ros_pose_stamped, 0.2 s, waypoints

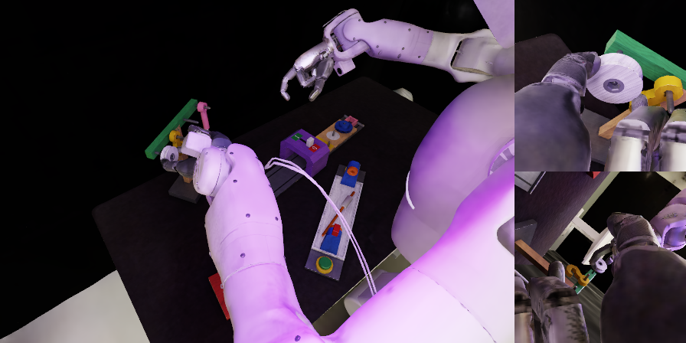R 511 8 240, -47 59 -66, -88 -35 31, 57, tips -63 -60 200, -58 -126 200, -28 -77 100, -9 -79 93, 10 -87 83. L 538 381 242, 86 50 -7, 47 -84 -26, 44, tips -54 70 198, -53 126 199, -23 75 103, -3 77 97, 16 85 87. Camera 59 525 703, 52 -42 -75, -63 -78 -1
right_pose: {position: {x: 0.5110, y: 0.0084, z: 0.2398}, orientation: {x: -0.717, y: 0.561, z: 0.402, w: 0.099}}
right_gripper: {position: 0.0573}
right_thumb: {thumb_x: -0.0627, thumb_y: -0.0599, thumb_z: 0.2002}
right_index: {index_x: -0.0578, index_y: -0.1255, index_z: 0.1997}
right_middle: {middle_x: -0.0277, middle_y: -0.0766, middle_z: 0.0997}
right_ring: {ring_x: -0.0089, ring_y: -0.0793, ring_z: 0.0933}
right_little: {little_x: 0.0096, little_y: -0.0867, little_z: 0.0829}
left_pose: {position: {x: 0.5376, y: 0.3806, z: 0.2417}, orientation: {x: -0.727, y: -0.094, z: -0.628, w: 0.262}}
left_gripper: {position: 0.0444}
left_thumb: {thumb_x: -0.0536, thumb_y: 0.0700, thumb_z: 0.1984}
left_index: {index_x: -0.0529, index_y: 0.1255, index_z: 0.1995}
left_middle: {middle_x: -0.0226, middle_y: 0.0753, middle_z: 0.1028}
left_ring: {ring_x: -0.0029, ring_y: 0.0773, ring_z: 0.0971}
left_little: {little_x: 0.0157, little_y: 0.0846, little_z: 0.0873}

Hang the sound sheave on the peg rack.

right_pose: {position: {x: 0.5111, y: 0.0084, z: 0.2398}, orientation: {x: -0.716, y: 0.563, z: 0.401, w: 0.100}}
right_gripper: {position: 0.0595}
right_thumb: {thumb_x: -0.0626, thumb_y: -0.0602, thumb_z: 0.2002}
right_index: {index_x: -0.0577, index_y: -0.1252, index_z: 0.1997}
right_little: {little_x: 0.0095, little_y: -0.0869, little_z: 0.0828}
left_pose: {position: {x: 0.5432, y: 0.3836, z: 0.2415}, orientation: {x: -0.726, y: -0.094, z: -0.628, w: 0.262}}
left_gripper: {position: 0.0000}
left_thumb: {thumb_x: -0.0538, thumb_y: 0.0696, thumb_z: 0.1984}
left_little: {little_x: 0.0156, little_y: 0.0848, little_z: 0.0872}
